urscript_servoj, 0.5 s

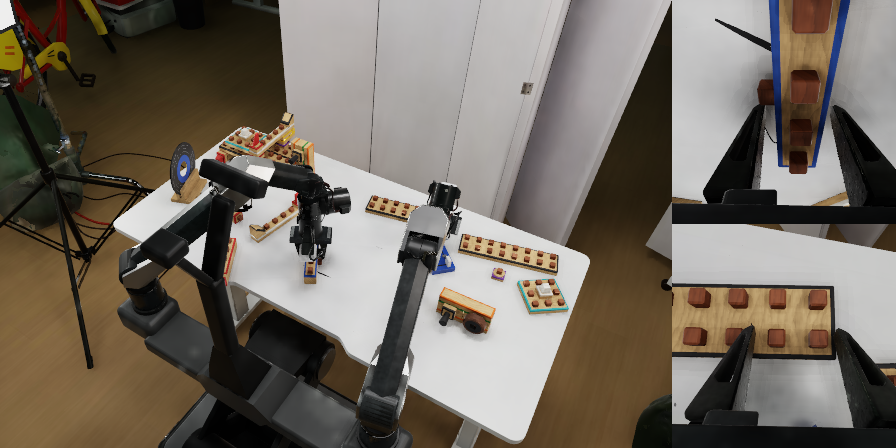R joints 12 147 -100 -5 -1 1, 600 -208 32, 75 15 -64, 19 -98 0, 60. L joints -43 145 -119 66 -2 108, 314 36 23, -1 -1 -100, -49 87 -1, 53. Camera -457 -517 1042, 61 38 -69, 53 -85 0
servoj([0.2014, 2.5716, -1.7472, -0.0918, -0.0098, 0.0185]) # right
rq_move(91) # right
servoj([-0.7448, 2.5262, -2.0817, 1.1489, -0.0351, 1.8846]) # left
rq_move(112) # left

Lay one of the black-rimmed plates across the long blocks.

servoj([0.2012, 2.5763, -1.7490, -0.1011, -0.0142, 0.0205]) # right
servoj([-0.7405, 2.5371, -2.2374, 1.2925, -0.0346, 1.8813]) # left
rq_move(110) # left
